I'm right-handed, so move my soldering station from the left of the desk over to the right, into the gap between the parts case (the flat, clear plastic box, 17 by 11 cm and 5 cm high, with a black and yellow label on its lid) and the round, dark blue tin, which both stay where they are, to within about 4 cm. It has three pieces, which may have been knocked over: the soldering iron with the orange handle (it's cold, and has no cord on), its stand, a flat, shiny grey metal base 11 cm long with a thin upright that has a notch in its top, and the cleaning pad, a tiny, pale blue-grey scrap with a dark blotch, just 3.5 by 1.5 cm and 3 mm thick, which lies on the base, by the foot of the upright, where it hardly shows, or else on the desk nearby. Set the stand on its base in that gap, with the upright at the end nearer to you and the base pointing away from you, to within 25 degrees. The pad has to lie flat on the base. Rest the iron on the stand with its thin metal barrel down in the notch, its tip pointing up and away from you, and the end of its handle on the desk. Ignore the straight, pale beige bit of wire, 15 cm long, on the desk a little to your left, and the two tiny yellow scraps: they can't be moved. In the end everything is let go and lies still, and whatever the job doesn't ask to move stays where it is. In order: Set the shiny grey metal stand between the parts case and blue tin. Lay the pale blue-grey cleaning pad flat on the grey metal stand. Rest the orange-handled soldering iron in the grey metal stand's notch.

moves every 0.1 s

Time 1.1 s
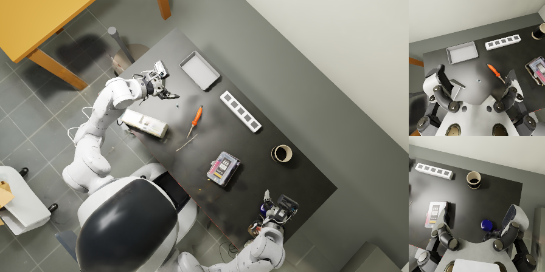C583 R582750217541560569586500449121e515763127 L467746340575556537545499411121e369757281

L496505503503505502495
L492510507505509505495
L488515512506511507489e476480508
L487516513507513508492e474476510
L484520514508514509488
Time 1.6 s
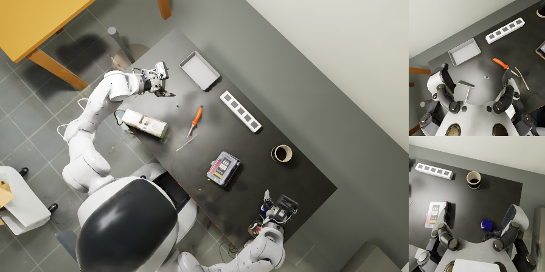C583 R582750217541560569586500449121e515763127 L463752343576559527524513404108e362751283

L485518513508514508492
L485518513507513508488
L486517513507513508492
L486518514508514508488
L487517513508514508492e490479512
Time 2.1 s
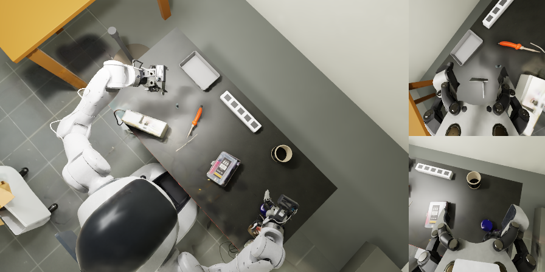C583 R582750217541560569586500449121e515763127 L457760349573566516495530405090e358744287

L487516513507513508488e490476513
L485519513508514509492
L486518513508514508489
L485518513508514509492e483437520
L482521512508514511488e492441519
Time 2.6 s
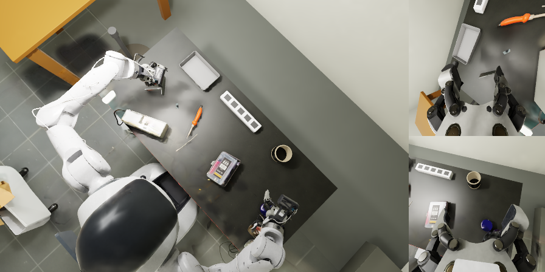C583 R582750217541560569586500449121e515763127 L451768356567573508466541416072e352724295

L481522512508514511492
L484519513508514510489
L486517513508515508492e509482512
L486516513508515508488
L486515514508514508492
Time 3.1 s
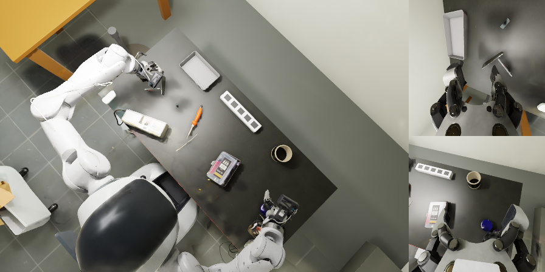C583 R582750217541560569586500449121e515763127 L443778362556583503437544436055e355714301

L489514513508514507488
L489514513508514507492
L490515512508514507488
L490516511508514508492
L494518508508515508494
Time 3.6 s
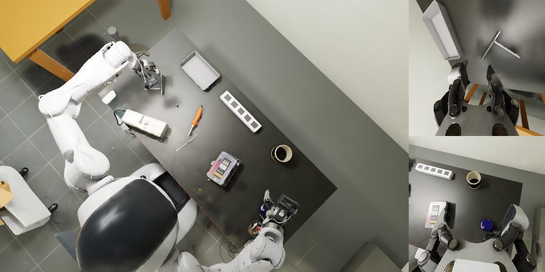C583 R582750217541560569586500449121e515763127 L437786368544590503417542463038e360716304

L499519506508515507500
L503521503508514507500
L504521502507513507500e512503506
L504514500504509504500e509500505
L502510501503507504500
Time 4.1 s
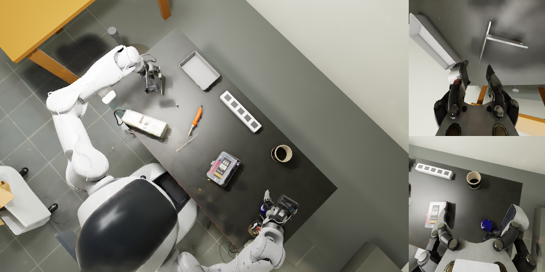C583 R582750217541560569586500449121e515763127 L438795369535594505407535487037e365718306

L502511502504508504500
L504511500504507504500
L503509500503505503500
L503506500502504502500
L502505500502504502500
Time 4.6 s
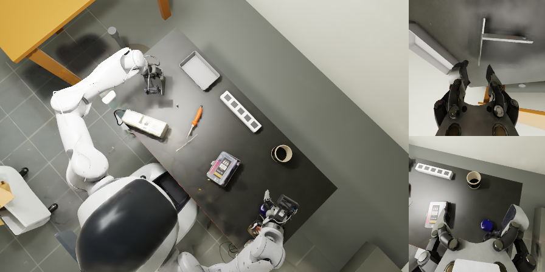C583 R582750217541560569586500449121e515763127 L439799370530595508405530499037e368720307

L501505500502504501500
L501506500502504501500
L501507500502504502500
L501506500501503502500
L501503500e503496503
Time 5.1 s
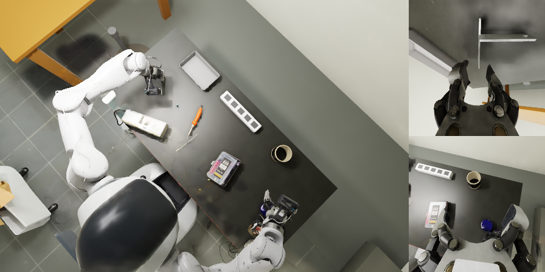C583 R582750217541560569586500449121e515763127 L439802370528596508404528505037e369721308

Le502495502
L499499502
L499499502
hold
hold
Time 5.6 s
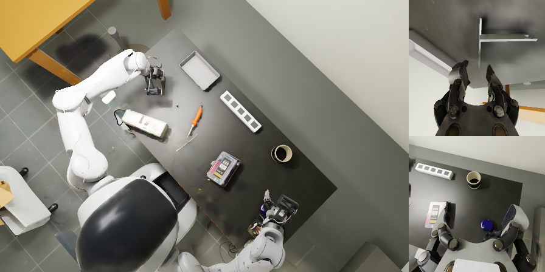C583 R582750217541560569586500449121e515763127 L439802370528596508404528506037e369720308

hold
L501509503
L502516505
L503517503
L502514503
L502512502
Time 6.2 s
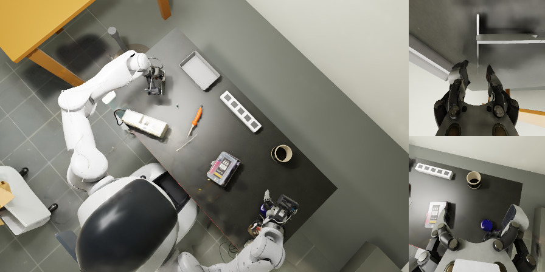C583 R582750217541560569586500449121e515763127 L440808372528596508404528505037e372722309

L503510501
L503508500
L502507500e505497503
L502506500e504496503
L501505501
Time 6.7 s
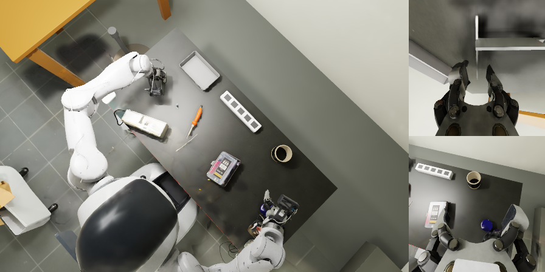C583 R582750217541560569586500449121e515763127 L441812372528596508404527505037e375723309

L502504502
L503503500
L502501500
L502500500500501500464
L501500500500501500464
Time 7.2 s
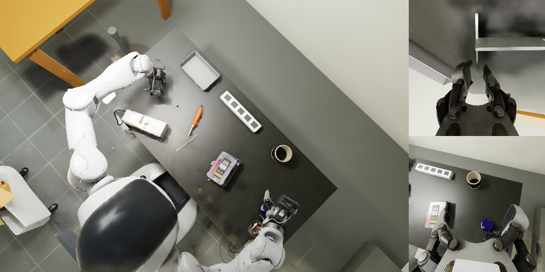C583 R582750217541560569586500449121e515763127 L441813372528596508404527506013e376723309

L501500499500500500478
hold
hold
hold
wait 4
R492502505503499505493 L500492500497497496497
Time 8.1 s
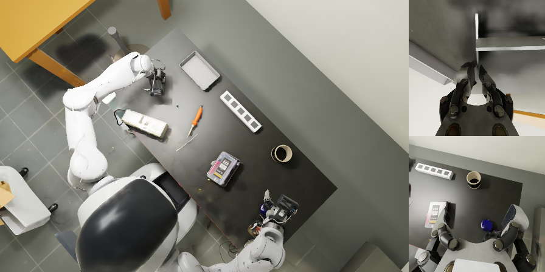C583 R581750217540560569586501449120e515763127 L442812372529595507404528505004e375723309

R483504509506498510493 L500483500493494492497
R477506512508497514486e497497491 L499475502491492490497
R474507514509497516490e497495486 L500472503490491488497
R474511512507497516485 L501472501490490487497
R473510513508496516490 L501473500490490488497
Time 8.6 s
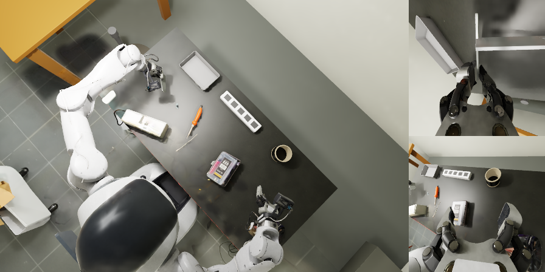C583 R569753224521557580585530457100e512764125 L443800371547588497413546484004e371721309

R472509514509496517484e491502494 L509477491490491488497
R473509514509497517489e492499490 L516481485490491488497
R476511511507497515485 L521489477490492489497
R477509511507497514490 L523493475491493490497
R482506509505498511494e493502497 L519496478493495492497
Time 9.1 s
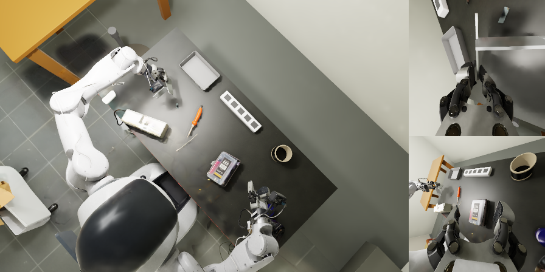C583 R557756230502546589575558468079e507766125 L452793362565576491427558463004e366720306

R482506509505498511489e494500495 L519495478493495492497
R480508509506497512490 L522494476492494491497
R483508509506498511494 L520495477493495492497
R482507510506498511490 L520496478493495492497
R479506511506497512490e489505502 L522494476493493491497
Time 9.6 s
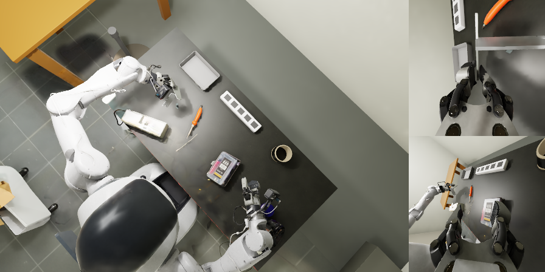C583 R548759235490536593564574478064e502769126 L463790351577563490442562447004e362721304

R482505509506497511494e490504501 L520495477493495492497
R482506509506498511489 L519496476493495493497
R480507511506498513490 L523494477492493491497
R481506510506497511494 L521495476493496492497
R482505509506498511490 L521496477493495492497
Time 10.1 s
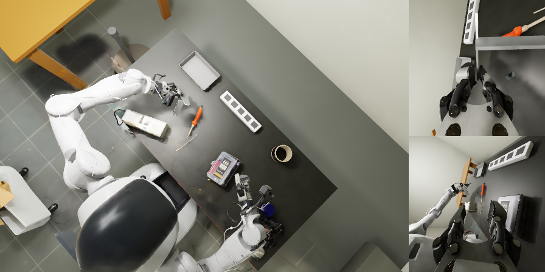C583 R539761240480522595549587490050e496772128 L474788339586550492458562434004e360723302

R480506511507498513490 L524493475492493490497
R482506510506498511494 L521495475493495492497
R484504512506498511493 L521496476493496492497
R484502515507497512493 L524493475492494490497
R487502514506497511500 L521495476492495492497
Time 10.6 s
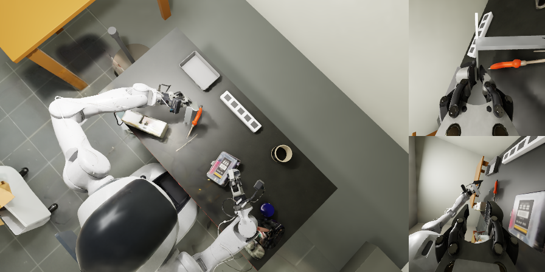C583 R530764246473507596530595502037e489775133 L485785328594535496475558422004e360728300

R490499516506498511500 L521495475492495492497e502520492
R491497520507497512500 L524493476492493490497e504524490
R492497519506497511500 L522494476492495491497
R494497516505498509500 L521494476492495492497
R495497514505499508500 L524493476492493491497
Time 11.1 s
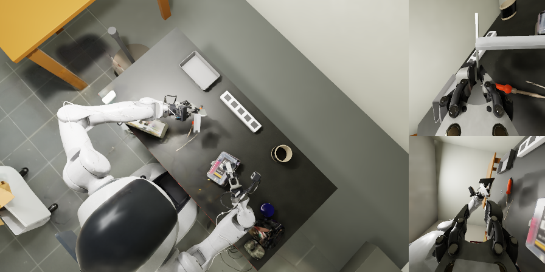C583 R527763254469492595512598513036e487777141 L496782317598520504493549413004e362738296

R496498512504499506500 L522494475493495492497
R498499507502499503500 L521495475492495491497
R500499502 L523493475492494490497
L521495475492495492497
L522494476492495492497
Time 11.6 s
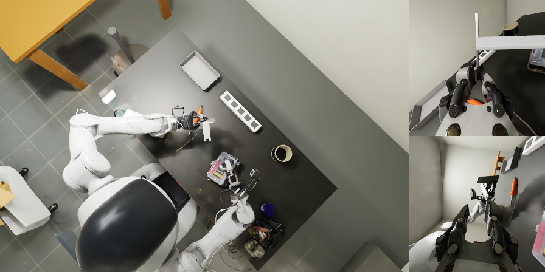C583 R526763257468488594508599515036e487778143 L507779305599506513509537408004e368750289

L524494475492494490497
L521495475493495491497e518527477
L519496478493495493497
L518495483493495493497
L517496483494496493497
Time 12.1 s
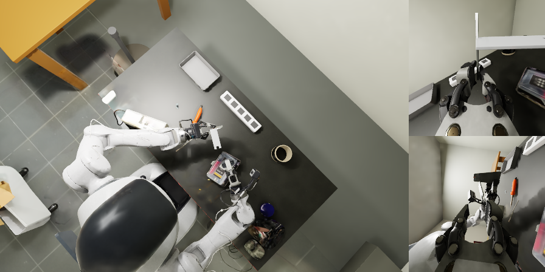C583 R526763257468488594508599515036e487778143 L517777295597495522523523405004e376762279

L513497486496497495497
L509498490497498496497
L507497492498498497497
L507498493498498497497
L506498493498499497497
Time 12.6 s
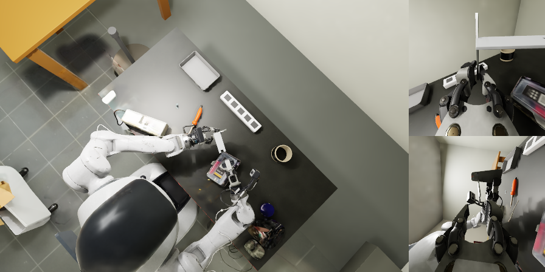C583 R526763257468488594508599515036e487778143 L521776290596490527528517405004e381766274

L505499495498499498497
L505498495499499498497
L505498495499499498497
L505498495499499498497
L504497496499499498497
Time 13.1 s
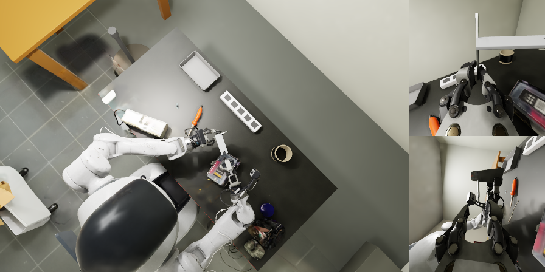C583 R526763257468488594508599515036e487778143 L523775288595488529530514406004e384768272

L503498497
L501498499
hold
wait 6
R497499510
R495499518
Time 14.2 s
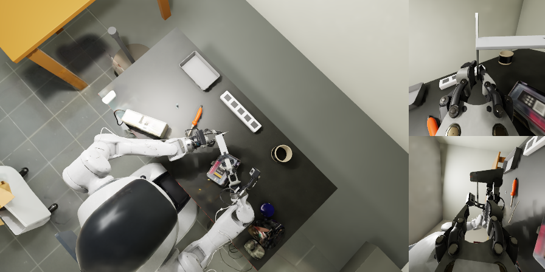C583 R525763259468488594508598515036e487778145 L524775288595487529531513406004e384768271

R495499515
R496499512
R497500512
R497499512
R498500509
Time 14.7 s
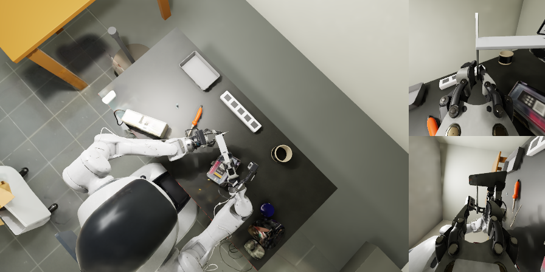C583 R524762265468488594508598516036e488778149 L524775288595487529531513406004e384768271

R498500507
R498500506
R497500507
R498500507
R498500506
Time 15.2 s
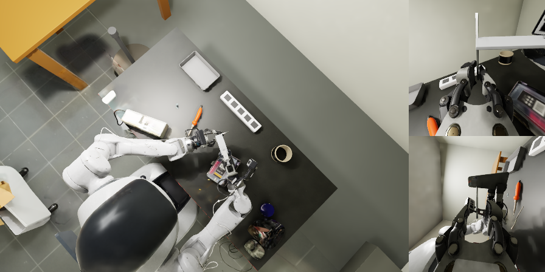C583 R523762268468488594508598516036e488778151 L524775288595487529531513406004e384768271

R499500504
R499501502
hold
R500501501500500500464
R500501501500500500464
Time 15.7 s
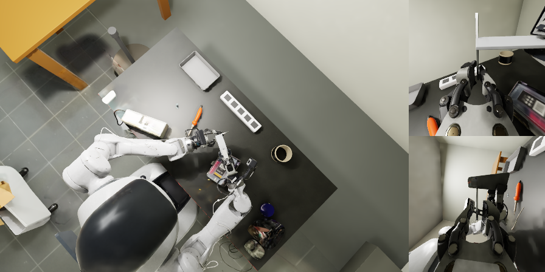C583 R522762269468488594508598516014e488778151 L524775288595487529531513406004e384768271

R500500501500500500477
hold
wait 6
L500501499500500500527
L500501499500500500527
L500501500499500500520
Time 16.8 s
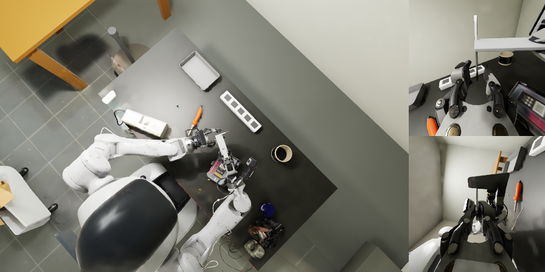C583 R522762269468488594508598516005e488778152 L524775287595487529531513406028e384768271

hold
hold
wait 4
L486503496
L472504492
L476505493500500502500
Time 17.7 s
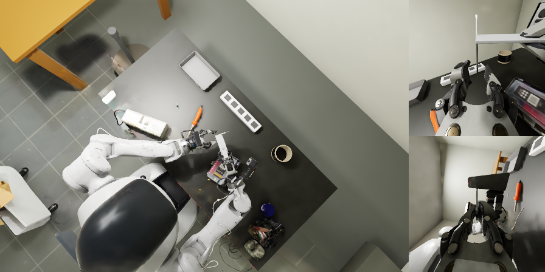C583 R522762269468488594508598516005e488778151 L517776286595487529531512406029e378766271

L477505503499500507500
L472505511497500511500
R503503492498497495496 L470505519496500515500
R507505485496493491496 L474505521496501517500
R513506480495491487496 L475502524497501517506
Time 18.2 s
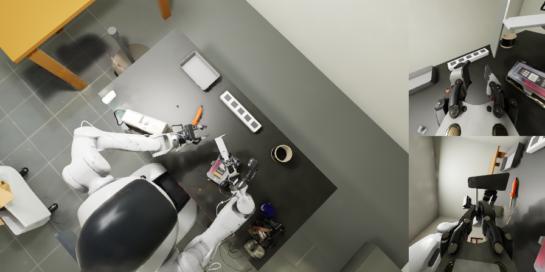C583 R523763265461494592515598513005e493777150 L504780293595513528527513404030e365757278

R514507478495490484496 L475502525496501517506
R515507477494489484496 L476502525496501517506
R516508477494489484496 L476502525497500518500
R516507477494490484496e544478480 L476501526497500518500
R515508478494490484496e544474478 L477500526496501517500
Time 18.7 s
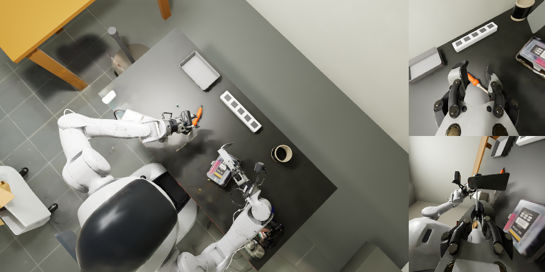C583 R529765254444515582539591510005e511770144 L491783305585546524521511403037e358743289

R515511476493489483496 L477500527496501517505e495478514
R515509476493489484496 L476500527497500517505e497481512
R515507477494489484496e531473488 L477500528497500516505
R515507477494489484496e531471486 L477502528497500517500
R516509475493489484496 L476502530497500518500
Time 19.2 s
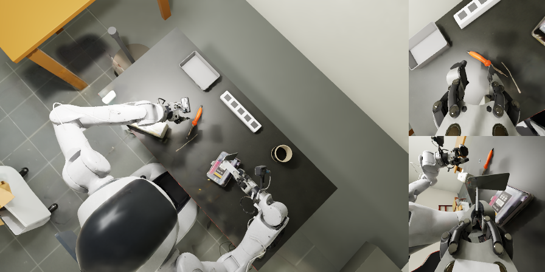C583 R535769242437541566562578512005e527758137 L478786316566573517516509402044e358734296

R515508476494489484496 L477501529496500517500
R515508478494490484496e525466487 L477501529496500517505
R515508476493490484496e526461485 L478503527497500517505
R517508474493489484496 L481508523496500517505
R516507475494489484496 L485513519495500517500
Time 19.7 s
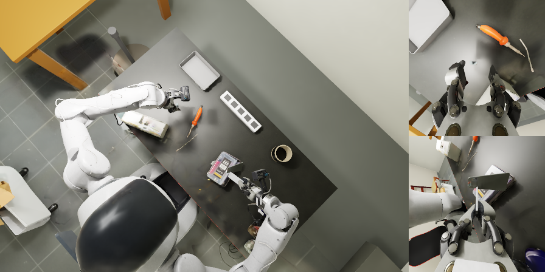C583 R541773231440564548578559519005e538743132 L465790328539592510512505401049e366733301

R515507476494489484496 L490519515496500517500
R515507476493489484496e513465490 L493524511496500517500
R516506476493489484496 L495529506495500517500e534504511
R516505475494489483496 L496532505495500517500e536500511
R515505476495489484496 L496526505496500515500
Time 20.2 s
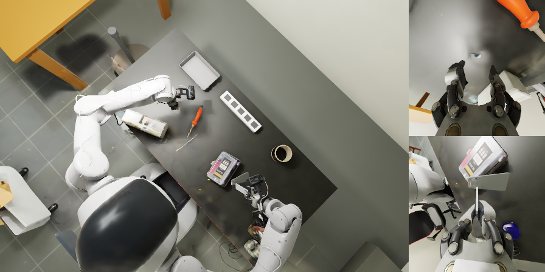C583 R547777219453584528587538531005e543729129 L461804332509600501511500401050e381736306

R514506476494489484496 L498520504497500512500
R513509478494489484496 L499510503499500506500
R511511481494489485496 L500503502
R507516487494489485496 Le500485508
R505519492494489485496 Le499482509
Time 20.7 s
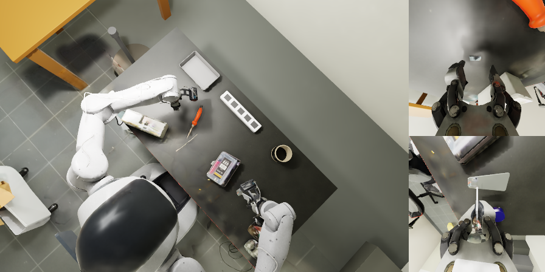C583 R553783210476596511587516546005e544723127 L461808332502600499511499401050e388735308

R500523496495488486496 L497498504
R497526498495488486496e503498507 L498499502
R495517500496493492496e504493505
R498512500496494493496 Le500484507
R502513500497494491496 Le501481508
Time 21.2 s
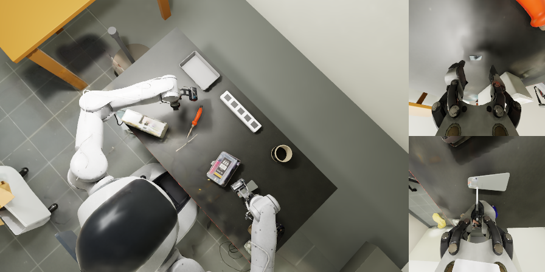C583 R553793210495600501581503558005e545722129 L461808333501600499511499401050e387731309

R498514500498494494496 L498498503
R497513499498497497496
R498511499e503492504
R498510499e504490503 Le502486506
R503506499 Le502484506
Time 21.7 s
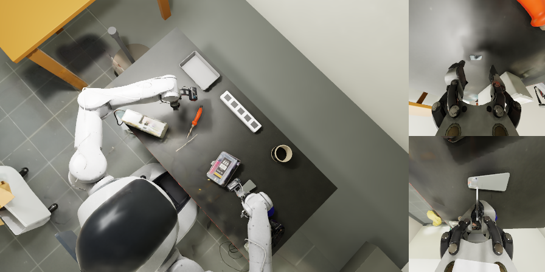C583 R552798210500600499579501561005e546722131 L461808333501600499511499401050e388728311

R503506499 L499499503
R501507499
R500508499
R500507499e502494502
R500505499e502493502 Le502489504
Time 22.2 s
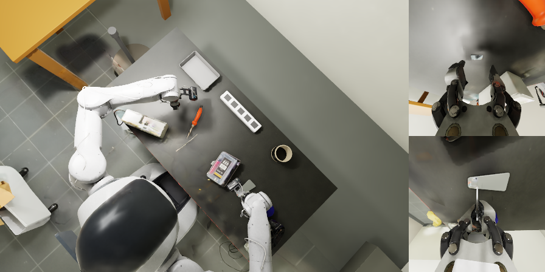C583 R552801210499600499579501561005e546721132 L461808333501600499511499401050e388726311

R502501499 Le501490503
L498500502
hold
hold
hold
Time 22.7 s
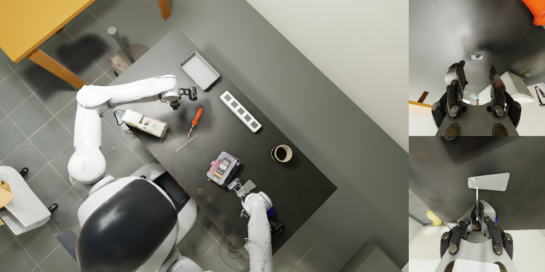C583 R552801210500600499579501561005e546720132 L460808333501600500511500401050e388724312

hold
hold
hold
hold
R501500500500499500528 L500512500
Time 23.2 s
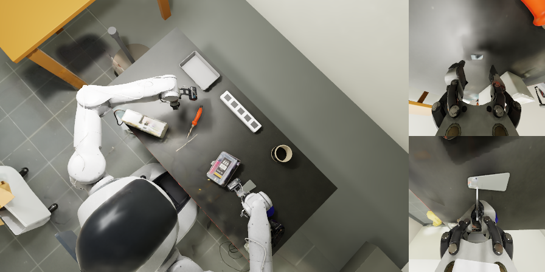C583 R552801210500600499579501561007e546720132 L461808334501600500511500401050e388724312

R500500500500499500528 L501524501
R500500500500500500521 L499524499499501501500
L499517498
R500485500 L500512499
R500470500e502483496 L499510498
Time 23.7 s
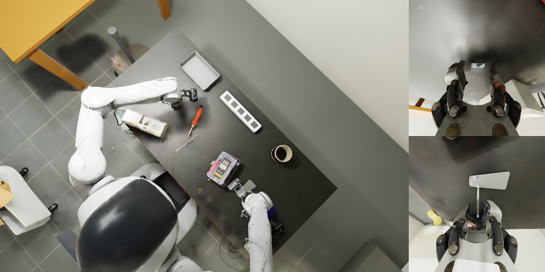C583 R552798209499600498579502561031e546719132 L461817334501600500511499401050e390727311

R502475502e502483497 L499506498e503496502
R508475500503503500512 L500506499e504495502
R510470498505507502512 L500506501
R512472499505506501507 L500505501
R514473499506508502518 L500503499
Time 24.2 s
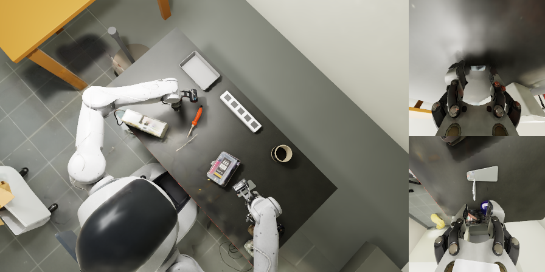C583 R555785210497600505583500555045e546713127 L461819334501600499511499401050e392726312

R517470498508511504517 L500502499
R518475498507509502510 L500501499
R517476498507509502518 L500502499
R516471498508511504517e494489487 L500502499
R517475498507510502510e495490489 L500501498
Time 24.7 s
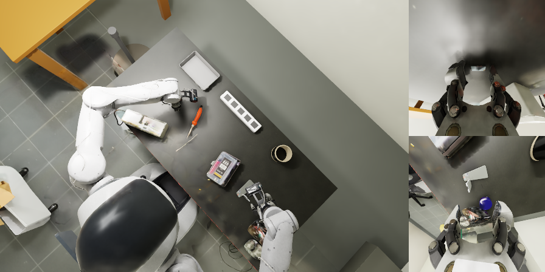C583 R563771209493598519592499540074e543709121 L461819334501600500511499401050e392726312

R516478498506508501518 L499501498
R512480498505507503517 L499501498e502495502
R512481498505507502510 L499501499e502494502
R510485499504506501500
R507489499503504501500
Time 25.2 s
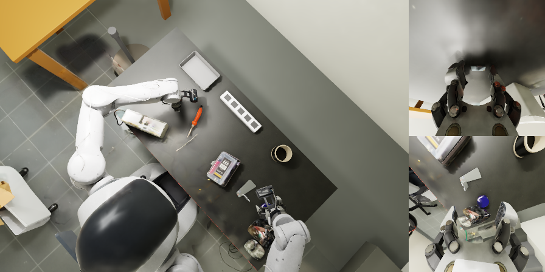C583 R568763209492596527595499530090e541708118 L461819334501600500511500401051e392724312

R506491499502503501510
R505492499502503501510
R505493499502503501506
R505494499502503501500
R504494499502503501500
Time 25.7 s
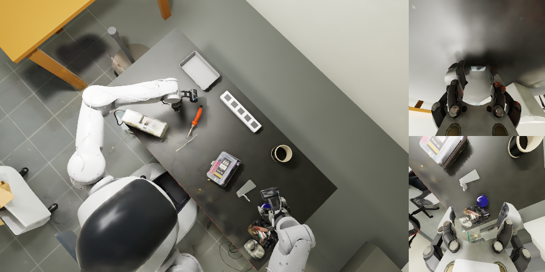C583 R570759208492595531597500525099e541707117 L461819334501600500511500401051e392724312

R504493499502502501500
R504493499502502500500
R503496499
R501498500
Re500495500 Le502495502
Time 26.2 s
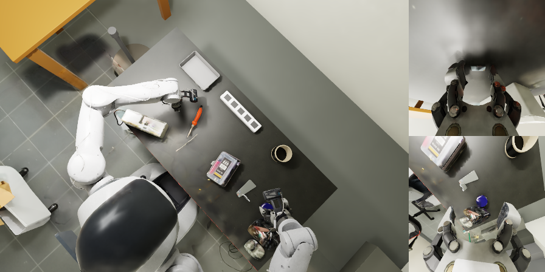C583 R572758208492594533597500523099e540707116 L461819334501600500511500401051e392724312

Re500495500 Le502495502
hold
hold
hold
hold
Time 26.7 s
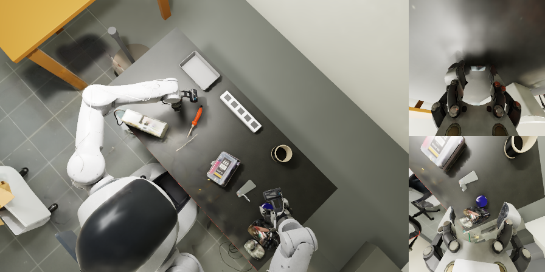C583 R572757208492594533597500523099e540706116 L461819334501600500511499401051e393723313

hold
hold
hold
hold
hold
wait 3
